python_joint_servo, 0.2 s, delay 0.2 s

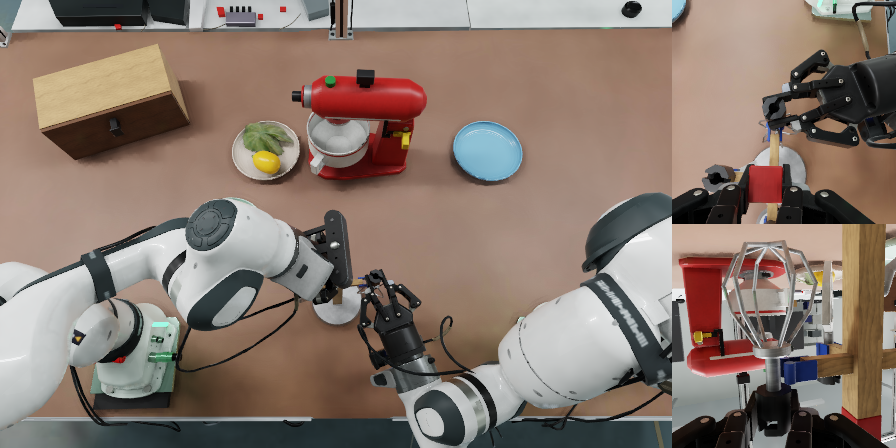R joints 79 19 36 -143 -90 79 -20, 89 -55 224, 94 35 -2, -35 94 1, 29. L joints -28 -35 -53 -148 -51 142 39, 82 25 288, 4 -43 -90, -100 -9 0, 27. Camera -106 22 1058, 36 1 -93, 0 -100 -1
right.servo_j([1.371, 0.334, 0.630, -2.492, -1.578, 1.383, -0.349])
right.gripper.move(0.029)
left.servo_j([-0.494, -0.604, -0.925, -2.575, -0.884, 2.473, 0.688])
left.gripper.move(0.027)

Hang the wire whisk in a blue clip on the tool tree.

right.servo_j([1.377, 0.377, 0.610, -2.425, -1.608, 1.379, -0.381])
right.gripper.move(0.000)
left.servo_j([-0.494, -0.600, -0.924, -2.579, -0.884, 2.473, 0.692])
left.gripper.move(0.000)
